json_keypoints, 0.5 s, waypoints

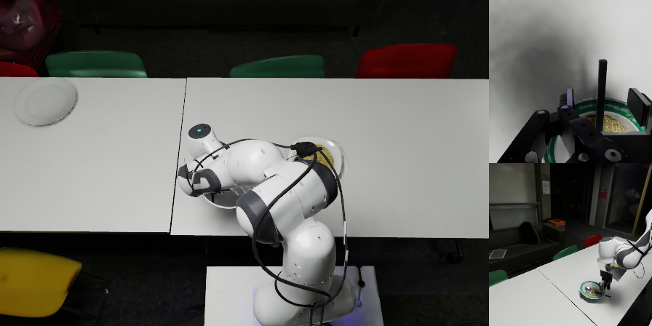R 412 266 96, -16 -4 -99, -7 100 -3, 60. Camera -121 142 1363, 46 1 -89, 0 -100 -1
{"arm": {"points": [430.7, 270.1, 214.2, 414.7, 226.1, 96.8, 409.4, 305.6, 94.7]}}

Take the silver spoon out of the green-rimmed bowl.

{"arm": {"points": [428.9, 271.3, 185.3, 404.2, 229.0, 68.7, 398.4, 309.0, 68.5]}}
